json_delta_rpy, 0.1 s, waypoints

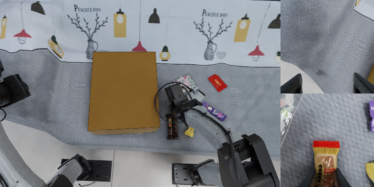R 278 -185 14, 35 -29 -89, -65 -76 0, 21. L 232 396 290, 43 26 -87, 51 -86 0, 60. Camera 52 8 806, 34 1 -94, 4 -100 0

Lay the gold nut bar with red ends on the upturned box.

{"right": {"position": {"x": -0.5, "y": 9.1, "z": 46.3}, "rotation": {"roll": 1.5, "pitch": 2.4, "yaw": 0.1}, "grip": 0.18}, "left": {"position": {"x": -0.1, "y": -0.1, "z": -0.1}, "rotation": {"roll": 0.1, "pitch": 0.1, "yaw": 0.0}}}
